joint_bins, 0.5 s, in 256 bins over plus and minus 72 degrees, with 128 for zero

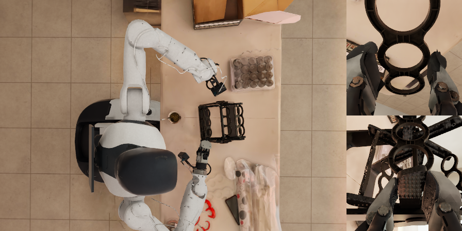R joints -20 -45 -22 -99 -102 22 -21, 327 47 221, 13 99 -9, 35 4 94, 30. L joints 89 18 -88 -122 5 -24 -65, 324 389 315, 12 4 -99, -84 -53 -12, 53. Camera 199 180 2010, -2 0 -100, 100 1 -2

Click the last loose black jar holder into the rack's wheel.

125 126 127 132 120 136 131 41 154 161 86 123 112 136 138 27
